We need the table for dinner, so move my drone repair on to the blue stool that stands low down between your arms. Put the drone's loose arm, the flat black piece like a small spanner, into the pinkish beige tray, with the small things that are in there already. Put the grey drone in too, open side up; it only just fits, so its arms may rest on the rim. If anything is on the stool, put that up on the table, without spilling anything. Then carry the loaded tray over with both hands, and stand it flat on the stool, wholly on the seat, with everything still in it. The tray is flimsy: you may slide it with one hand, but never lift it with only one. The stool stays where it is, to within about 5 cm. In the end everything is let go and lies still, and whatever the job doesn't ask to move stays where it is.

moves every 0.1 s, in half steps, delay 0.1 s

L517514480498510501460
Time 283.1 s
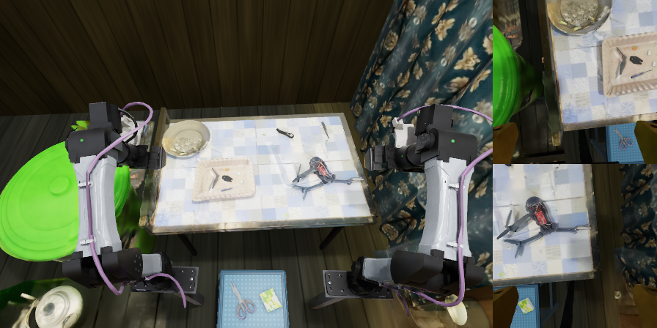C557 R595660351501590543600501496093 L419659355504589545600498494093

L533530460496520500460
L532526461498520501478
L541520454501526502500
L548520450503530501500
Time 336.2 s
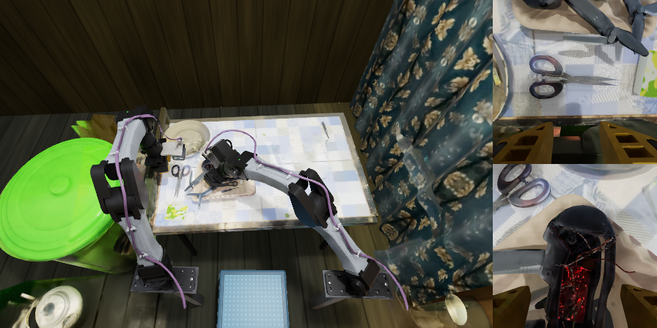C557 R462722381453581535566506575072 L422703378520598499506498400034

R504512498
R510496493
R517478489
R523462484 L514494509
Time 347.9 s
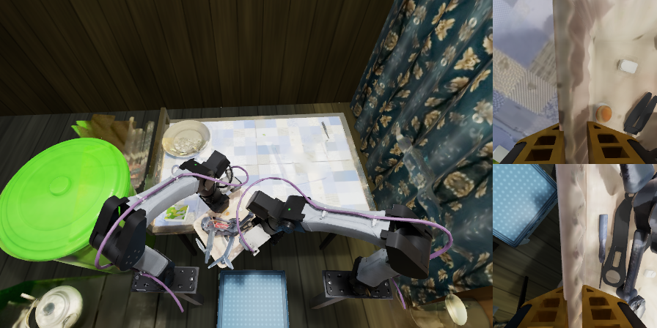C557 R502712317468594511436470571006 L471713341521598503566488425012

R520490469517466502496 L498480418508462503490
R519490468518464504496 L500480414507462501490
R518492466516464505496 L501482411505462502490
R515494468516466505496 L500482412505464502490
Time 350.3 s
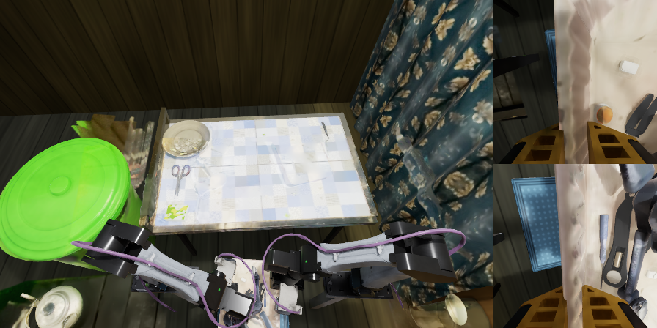C557 R515734277469594483405471511006 L476735275509598517599493489013

R482576521521492514495 L497574495501492497490
R482578521521492514495 L497576495501492497490
R484580522521492514495 L499578494501492497490
R486576521521492514495 L499576494501492497490
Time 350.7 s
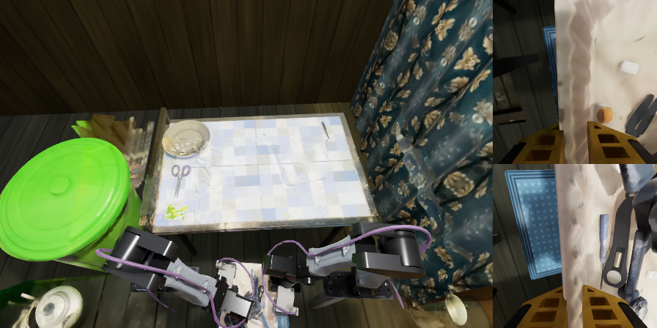C557 R515748278469594483405471511006 L476748275508598517599494489013

R486576521521492514495 L502576495501492497490
R488578520520490512495 L500578496501492497490
R489574522520490512495 L499574494501492497490
R489574522520490512495 L499574494501490497490
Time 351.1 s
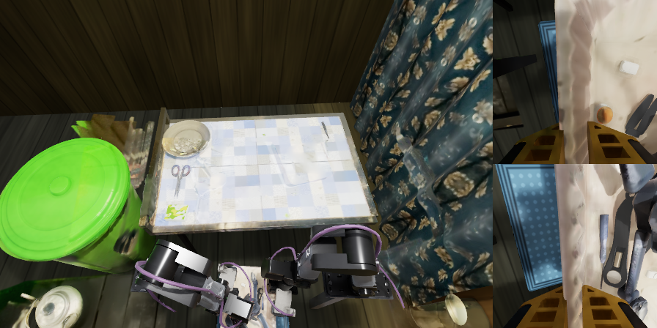C557 R515762278469594483405470511006 L475762275508598517599494489013

R489574522522488511495 L499576494501490497490
R490572523522488511495 L497574495501488497490
R491572522521488510495 L499576494501488497490
R492574524521486510495 L500578491501486497490
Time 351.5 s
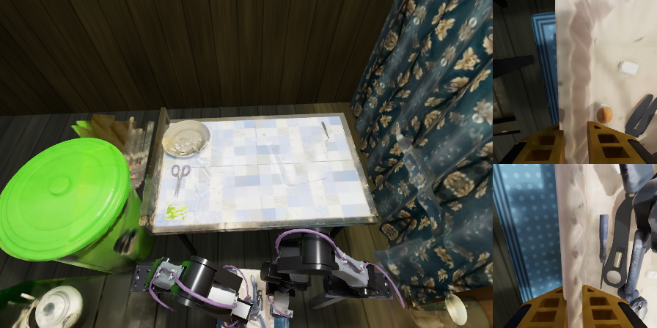C557 R514776278468593483405469511006 L475775275508598517599494489013

R492570524522486509495 L500574491501486497490
R494568523522486509495 L498572492501486497490
R494562523522486509495 L499564494501486497490
R494554523522486509495 L499558494501486497490
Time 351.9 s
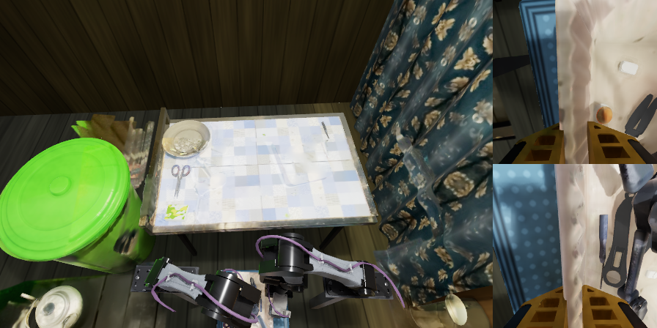C557 R514788278468593483405469511006 L475788275508598517599494490013

R496532522522486509495 L499536494502488499490
R496524522522486509495 L501528493501488497490
R493522522522486509495 L502526495501488497490
R494526523522486507495 L500530496502488499490
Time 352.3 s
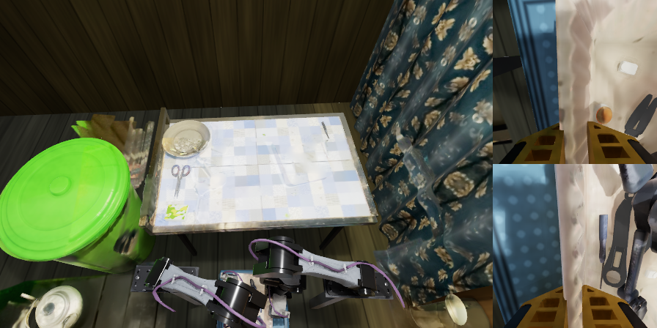C557 R514795278467593482406469510006 L475795275509598517599493491013

R494524523523486506495 L495526496503488501490
R494518523523486506495 L497522495503488501490
R496510522523488506495 L497514495502488499490
R496510522523488506495 L498514496500490500490
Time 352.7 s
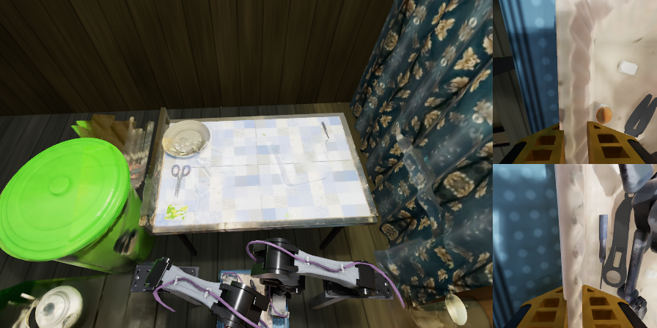C557 R514799278467593482406469510006 L475799275509598517599493491013

R496510522522488507495 L496514497501490502490
R496514522522488507495 L498518496501490502490
R496514522523488506495 L498516496500490500490
R496510522523488506495 L498516496501490502490
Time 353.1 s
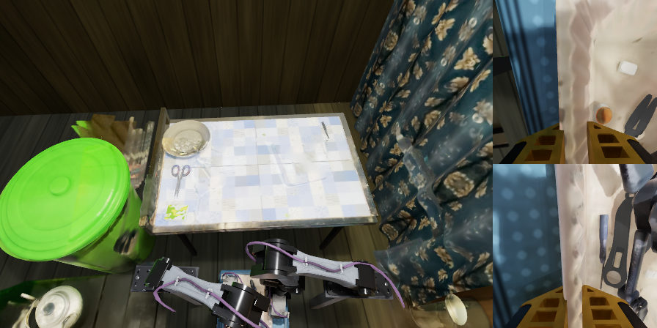C557 R514801278467592482406468510006 L475800275509598517599493491012

R496508522522488504495 L496514497501490502490
R496508522522488504495 L496514497501490502490
R496508522522488504495 L496514497501490502490
R496508522522488504495 L496514497501490502490
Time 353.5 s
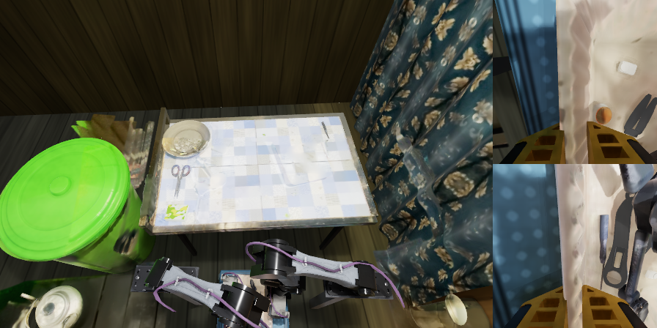C557 R514801278466592482406467510006 L475801275509598518599493491012

R496506522522488504495 L496514497501490502490
R496506522522488504495 L496514497501490502490
R496506522522488502495 L495514496501490502490
R496506522522488502495 L495514496501490502490
R496506522522488502495 L496514497501490502490
R496506522522488502495 L496514497501490502490
R496506522522488502495 L496514497501490502490
R496506522522488502495 L496514497501490502490
R496506522522488502509 L496516497501490502509
R496508522522488502500 L496516497501490502500
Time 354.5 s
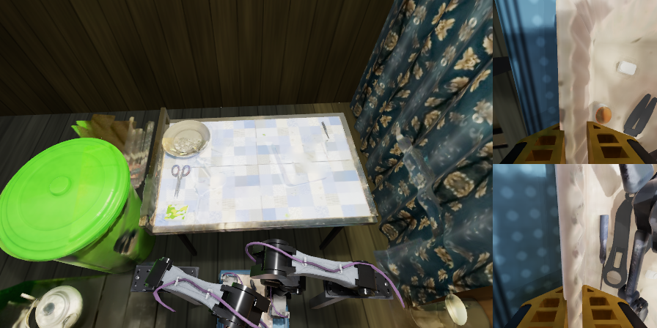C557 R514801278466592482406467509006 L475801275509598518599492492012

R496508522522488502500 L496516497501490502500
R495504521522486504509 L495512496498490501500
R494502519522486504500 L495510496498490501500
R496502518521486505500 L495508496498490501500
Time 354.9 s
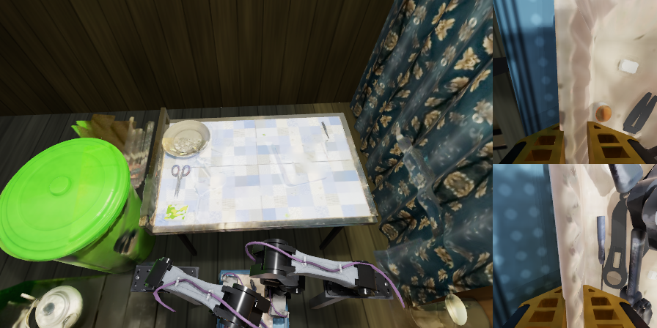C557 R514802278466592482406468511008 L475802275509598518599492492013

R495502516521486505500 L495508496498490501500
R498504517520488503500 L495510496498490501500
R497502515518490504500 L495510496498490501500
R498500513515492503500 L495510496498492501500
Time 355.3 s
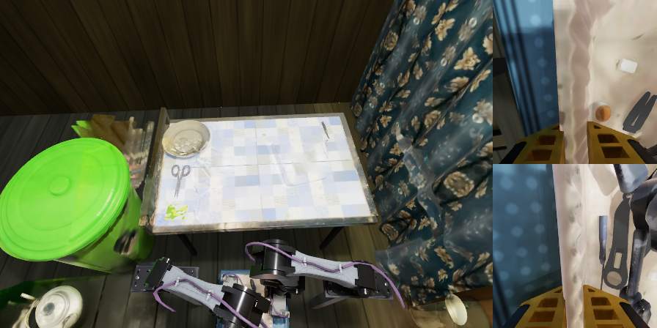C557 R514803279467593484406467507008 L475802275509598519599492492013

R495500512513494502500 L494510497498492501500
R495500512511494503500 L495510494498490501500
R494500510509496504500 L495508494498490501500
R497498508506498503500 L493508495498490501500
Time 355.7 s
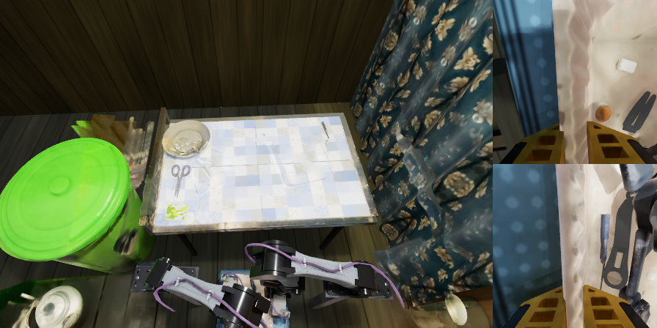C557 R514803280467593487406467504007 L475802275509598519599492492013

R496498505 L493510495496490502500
R494498497 L493510495496492502500
R492496493495498503500 L495510494496492502500
R494496488493496504500 L495510494496492502500
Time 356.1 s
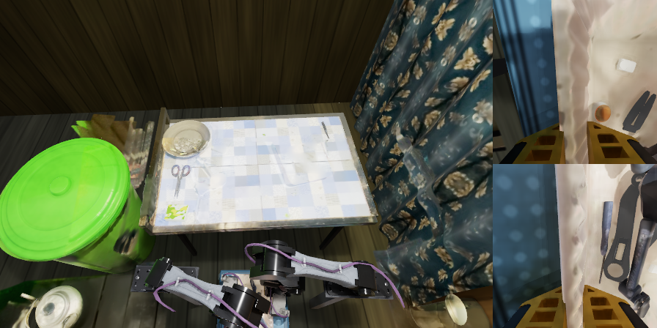C557 R514803282466594492406467503007 L475802275509598519599492492013

R494496488493496504500 L493510495496492502500
R494496489495498503500 L493510495496492502500
R493496490495498503500 L495510494496492502500
R494496489495498503535 L493510495496492502528
R495496491495498503535 L493510495496492502528
R497498490494498501517 L491506496497492504515
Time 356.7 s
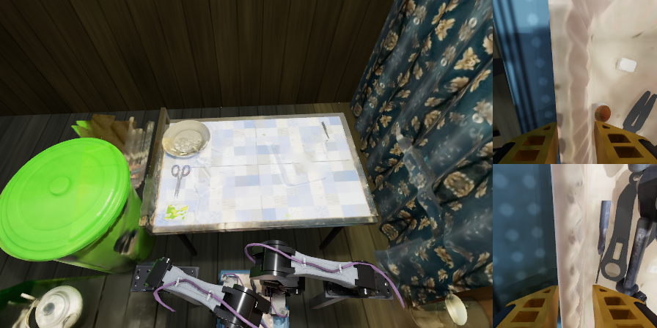C557 R513803282465593492406465502033 L476803274510598519599492492032

R503500489495498498500 L492498497499492503500
R505500493 L491498500499492503500
R504500495 L492496502501492502500
R508490498 L496486500501494502500
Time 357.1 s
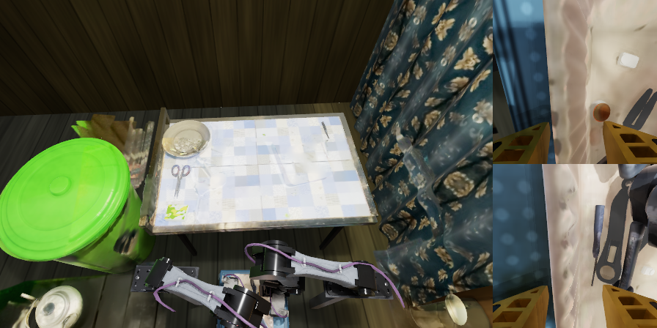C557 R513803281464593490407464502041 L476803273510598517599491494040

R509480500 L497476499
R513468502 L498464496
R513456507 L503452492
R507442510 L503440489
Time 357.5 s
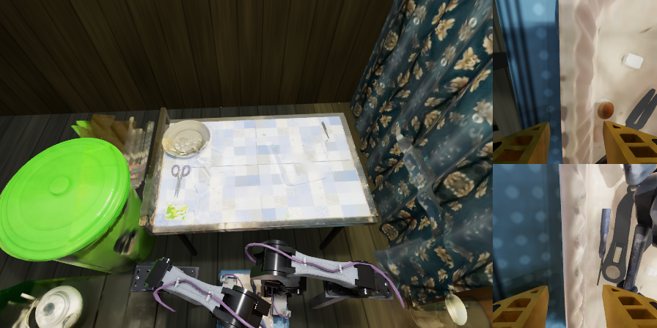C557 R515802281466593489406466502041 L475802273508598518600492496040

R506436512 L502434490
R515416508 L491414496
R521398505 L485396501
R527386504 L479382502
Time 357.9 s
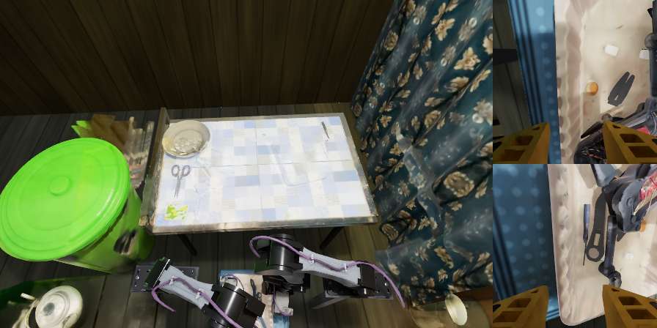C557 R515793282464593490407464503041 L476793271510598517599491495040

R527384504 L477378503
R531406504499500494540 L476396506503500505540
R537428501499500489540 L472416510504500507540
R539466498499500485532 L471452513506500511533
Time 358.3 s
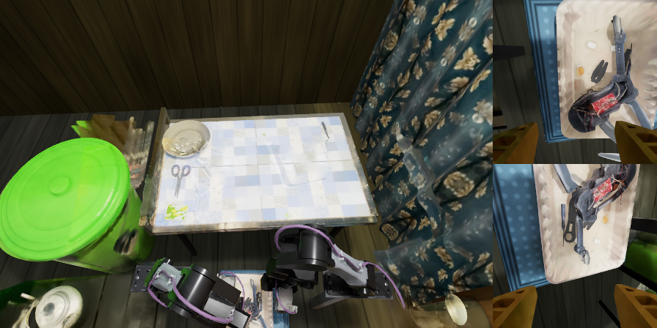C557 R515772283459591490409459502071 L476773270513598516599488496069

R537488497499500485513 L471476513506500511514
R535502498500500487506 L478490509505500509507
R525500501500500491500 L488492506
R519498501501500493500 L493492504
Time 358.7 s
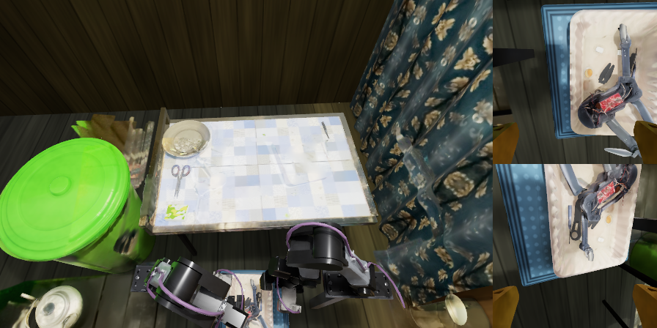C557 R519769282463592489407463503093 L472769271508598518600492496092

R516498501 L496492502
R510496502 L498492501
R505496502 L500492500
R502498504 L500496500
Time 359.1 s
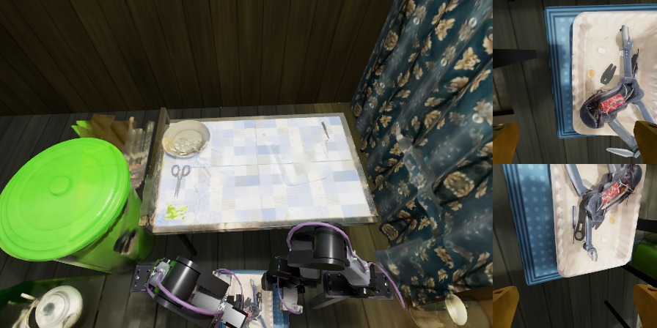C557 R520769282465593489406465502093 L472769272508598518600493496092

R502500504
hold
hold
hold
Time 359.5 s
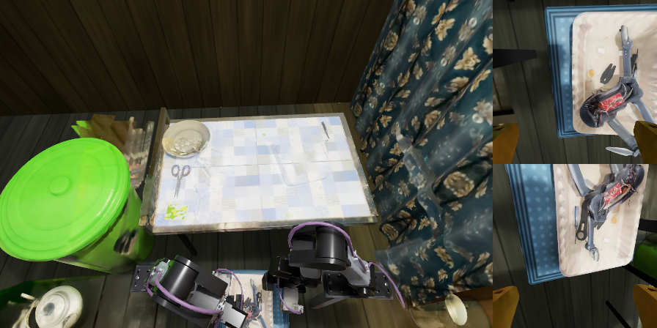C557 R521769282466593489406466502093 L472768272508598518600493496092

hold
hold
hold
hold
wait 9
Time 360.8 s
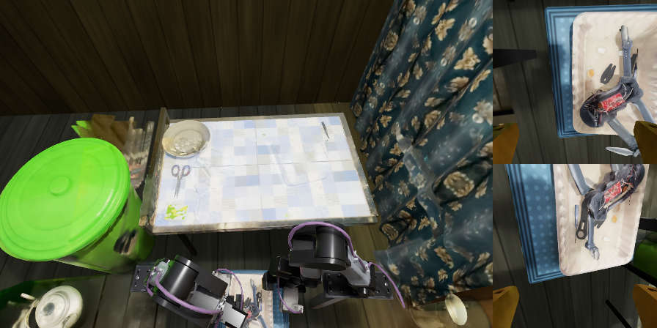C557 R521769282466593490406466502093 L471768272508598518600493496092

hold
hold
hold
hold
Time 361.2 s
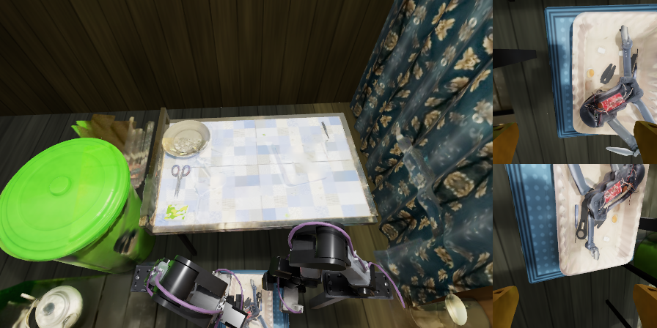C557 R521769282466593490406466502093 L471768272508598518600493496092

done
